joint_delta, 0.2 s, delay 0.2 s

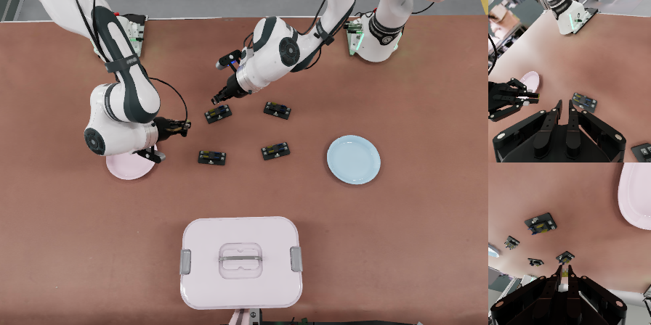R joints 38 23 -16 -118 46 109 16, 394 -197 115, -50 44 -75, -44 -87 -22, 16. L joints -36 26 -26 -118 -52 164 128, 315 -89 146, -11 -60 -79, -70 61 -37, 18. Camera 869 28 1034, -35 -3 -94, -1 100 -2

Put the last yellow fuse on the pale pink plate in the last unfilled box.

R486552537536586427570484 L500500500500500500500499
